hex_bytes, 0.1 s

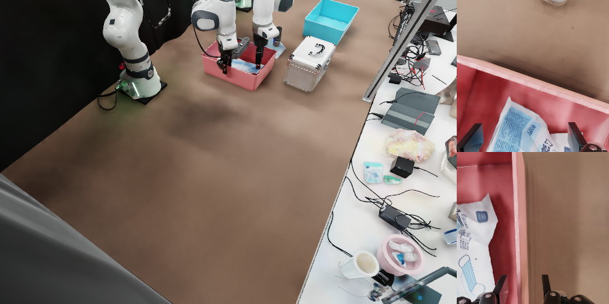R 1 782 1041, 4 100 7, -51 8 -86, 39. L 167 797 1107, 4 100 -2, -18 -1 -98, 88. Camera 867, 1 82 57, 100 -1 0

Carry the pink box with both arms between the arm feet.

8008008008008008008B87F27EC7457E17F886466E
